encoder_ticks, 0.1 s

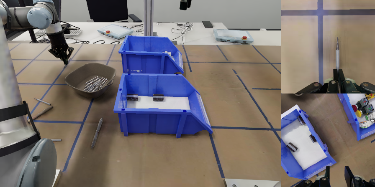R joints 103 -85 80 -86 -90 -47, 492 -126 382, 1 0 -100, 86 -50 1, 28. L joints -73 -126 -87 -57 90 16, 688 446 51, 0 0 -100, 2 -100 0, 5. Camera -68 -18 508, 74 5 -67, 5 -100 -2
3220,1083,2953,1074,1025,1518,28,1215,615,1063,1397,3073,2228,5

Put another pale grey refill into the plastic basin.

3220,1083,2953,1074,1025,1518,28,1205,634,1049,1391,3074,2234,0
